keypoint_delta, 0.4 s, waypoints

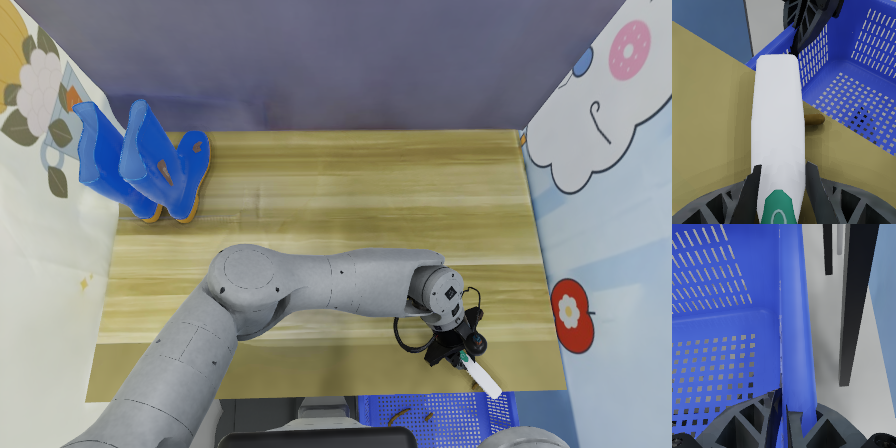R 400 927 -162, -15 73 67, 98 19 1, 2. L 295 833 -12, 47 71 -52, -75 0 -67, 26. Camera 856, 2 94 33, 100 -2 0

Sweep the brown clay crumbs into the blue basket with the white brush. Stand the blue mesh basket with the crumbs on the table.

R500500500505501501496499501 L466502473517501517479502483
